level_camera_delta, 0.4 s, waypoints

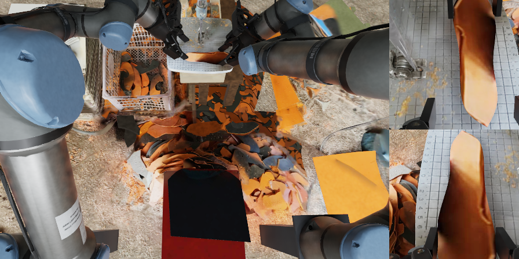R 106 739 555, -61 79 0, 0 0 100, 54. L -23 717 569, 60 80 -2, -3 -1 -100, 70. Camera 758, 1 94 35, 100 -1 0

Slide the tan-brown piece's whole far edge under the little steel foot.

R525502506500500500493 L505506509500500500505
